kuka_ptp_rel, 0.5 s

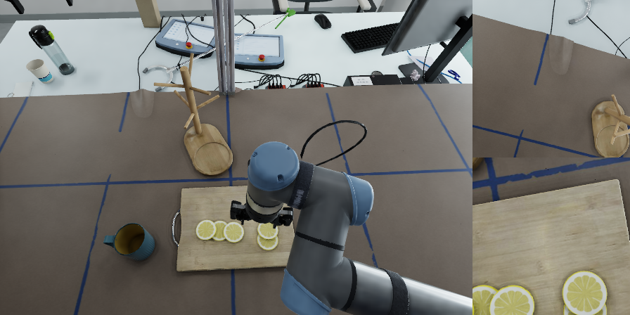R joints 30 -49 95 -96 109 78, 420 -77 105, 0 0 -100, -18 -98 0, 78. L joints -78 -153 -72 -58 -135 -33, 761 339 475, -1 0 -100, 25 -97 0, 88. Camera 230 -11 759, 51 -2 -86, -5 -100 0

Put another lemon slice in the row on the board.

R: PTP_REL {A1 -0.14, A2 -1.68, A3 -1.57, A4 3.36, A5 -0.10, A6 1.10}
R: GRIP(78.2)
L: GRIP(87.6)
